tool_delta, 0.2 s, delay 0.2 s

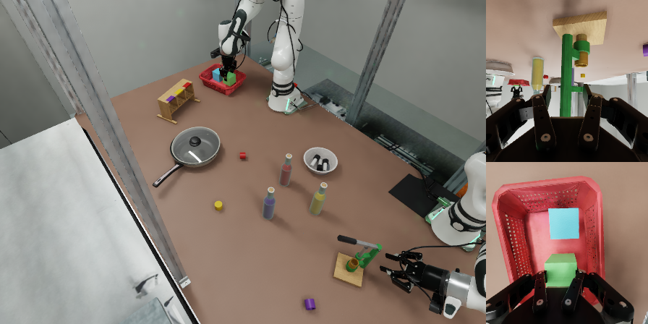R -91 1041 1601, 1 100 1, 65 -1 76, 55. L 485 955 368, -70 46 55, -60 3 -80, 51. Camera 1100, 0 76 65, 100 0 0

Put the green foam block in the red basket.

R501500500500500500520 L500500500500500500499
